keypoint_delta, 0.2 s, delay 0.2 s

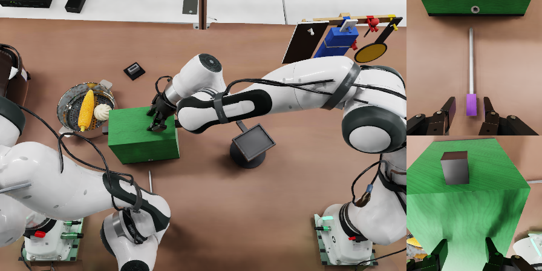R -181 887 461, -57 82 -6, 10 -1 -99, 56. L -182 1057 172, -7 84 54, 99 -1 14, 42. Camera 1105, 1 91 42, 100 -1 0

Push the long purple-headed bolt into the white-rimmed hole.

R500521501502502490504501500 L502530506497503497489501492
